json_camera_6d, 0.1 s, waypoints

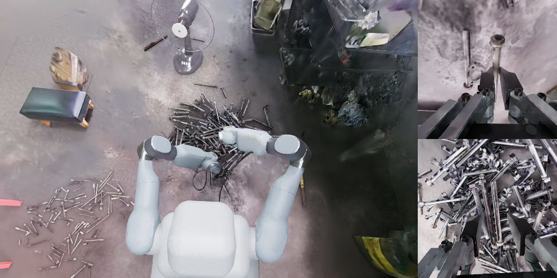R 104 -33 1412, -2 -6 100, 11 99 6, 35. L 119 261 1425, 40 49 77, 81 -58 -6, 8. Camera 1564, -1 -36 -93
{"right": {"position": [0.104, -0.033, 1.412], "rotation": [0.994, -0.113, 0.012, 0.112, 0.992, 0.057], "gripper": 0.035}, "left": {"position": [0.119, 0.261, 1.425], "rotation": [-0.421, -0.653, 0.630, 0.813, -0.580, -0.058], "gripper": 0.008}}

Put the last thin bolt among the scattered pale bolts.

{"right": {"position": [0.103, -0.030, 1.412], "rotation": [0.992, -0.123, 0.006, 0.122, 0.991, 0.060], "gripper": 0.036}, "left": {"position": [0.104, 0.246, 1.403], "rotation": [-0.416, -0.659, 0.626, 0.815, -0.576, -0.065], "gripper": 0.000}}
